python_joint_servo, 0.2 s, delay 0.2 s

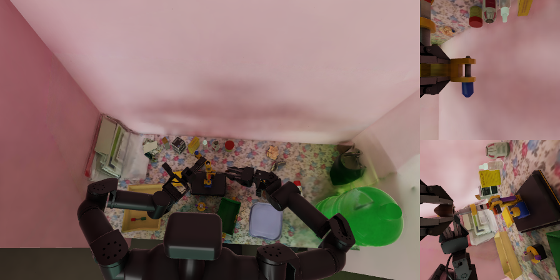R joints -32 -66 61 -107 119 -5 -30, 409 -122 230, 26 90 -34, -91 35 23, 22. L joints -59 43 -112 -117 159 -45 -33, 451 10 249, 77 -63 0, 0 0 100, 20. Camera 65 -43 1399, 40 2 -92, 6 -100 1
right.servo_j([-0.552, -1.150, 1.071, -1.872, 2.069, -0.087, -0.526])
right.gripper.move(0.022)
left.servo_j([-1.024, 0.751, -1.952, -2.049, 2.776, -0.782, -0.572])
left.gripper.move(0.020)

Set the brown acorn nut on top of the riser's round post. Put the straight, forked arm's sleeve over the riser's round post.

right.servo_j([-0.607, -1.079, 1.075, -1.811, 2.193, -0.039, -0.613])
right.gripper.move(0.000)
left.servo_j([-0.990, 0.736, -1.924, -2.027, 2.760, -0.775, -0.570])
left.gripper.move(0.000)
